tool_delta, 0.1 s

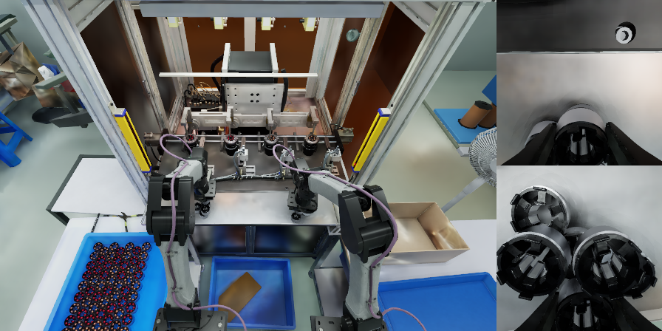R 199 833 485, 4 99 15, 98 -1 -18, 34. L -168 830 531, 0 99 16, 100 0 0, 34. Camera 876, 0 77 64, 100 0 0

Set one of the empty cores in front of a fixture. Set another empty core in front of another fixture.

R504488449500500498490 L502512450500500500493
